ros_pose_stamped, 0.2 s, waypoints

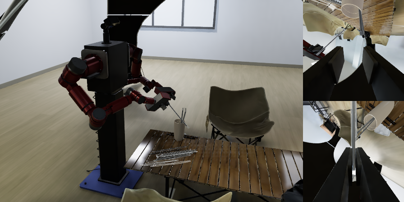R 463 -44 338, 34 87 -36, -72 0 -69, 4. L 425 218 286, 75 -63 -21, 61 78 -16, 31. Camera 952 -1674 976, -32 88 -34, 94 34 0
right_pose: {position: {x: 0.4635, y: -0.0435, z: 0.3378}, orientation: {x: -0.701, y: 0.433, z: 0.104, w: 0.557}}
right_gripper: {position: 0.0043}
left_pose: {position: {x: 0.4254, y: 0.2176, z: 0.2860}, orientation: {x: 0.204, y: 0.750, z: -0.262, w: 0.572}}
left_gripper: {position: 0.0306}

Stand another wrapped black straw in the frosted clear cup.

right_pose: {position: {x: 0.4800, y: 0.0122, z: 0.3772}, orientation: {x: -0.598, y: 0.566, z: 0.176, w: 0.540}}
right_gripper: {position: 0.0034}
left_pose: {position: {x: 0.4255, y: 0.2178, z: 0.2861}, orientation: {x: 0.203, y: 0.750, z: -0.262, w: 0.572}}
left_gripper: {position: 0.0293}
